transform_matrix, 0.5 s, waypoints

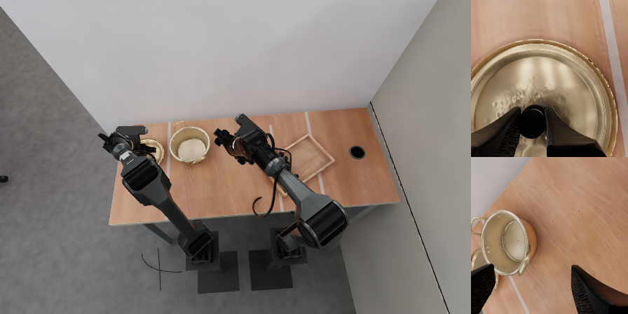R 280 39 206, 42 30 -86, -48 -73 -49, 70. L 375 400 35, 35 -4 -93, -4 -100 3, 23. Camera -161 18 995, 46 0 -89, -4 -100 -2
right matrix: 0.770 -0.483 0.417 0.280 -0.618 -0.728 0.298 0.039 0.160 -0.487 -0.858 0.206; gripper: 0.070
left matrix: 0.935 -0.045 0.353 0.375 -0.033 -0.999 -0.040 0.400 0.354 0.026 -0.935 0.035; gripper: 0.023

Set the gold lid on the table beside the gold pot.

right matrix: 0.698 -0.640 0.322 0.298 -0.714 -0.659 0.237 0.079 0.061 -0.395 -0.917 0.185
left matrix: 0.924 -0.046 0.378 0.381 -0.037 -0.999 -0.030 0.400 0.379 0.014 -0.925 0.030; gripper: 0.000
